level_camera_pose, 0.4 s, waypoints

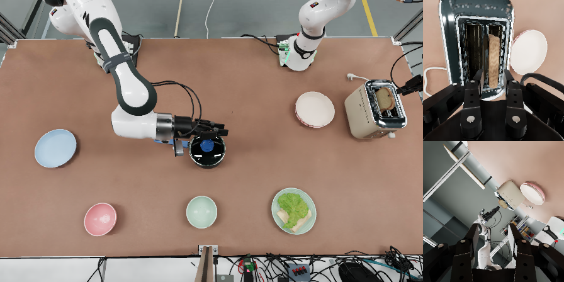R 40 691 279, 97 25 4, -20 69 69, 46. L 801 776 486, -38 92 3, -92 -38 -5, 34. Camera 1035, 0 95 32, 100 0 0
R510673320597525504480569569046 L700694371462592503408462495034

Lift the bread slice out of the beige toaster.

R512672317597523503482567572046 L700694371462593502407462496034
